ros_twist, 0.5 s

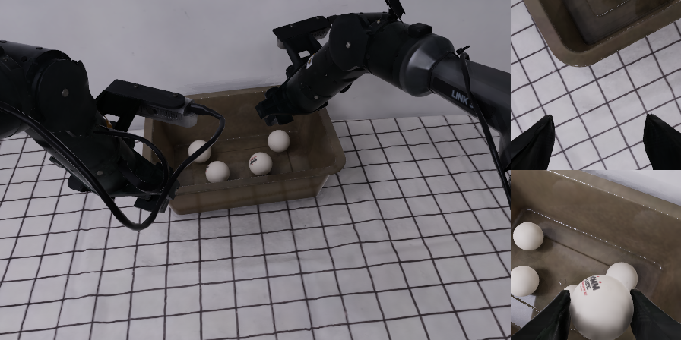R 538 -21 127, 46 37 -81, 55 -83 -7, 39. L 353 166 156, 31 -8 -95, -36 -93 -4, 63. Camera 19 16 544, 69 1 -73, -2 -100 -4

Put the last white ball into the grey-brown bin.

right_twist: {linear: {x: 0.049, y: 0.096, z: -0.130}, angular: {x: 0.09, y: -0.06, z: -0.23}}
right_gripper: {position: 0.034}
left_twist: {linear: {x: 0.000, y: 0.000, z: 0.000}, angular: {x: 0.00, y: 0.00, z: 0.00}}
left_gripper: {position: 0.063}
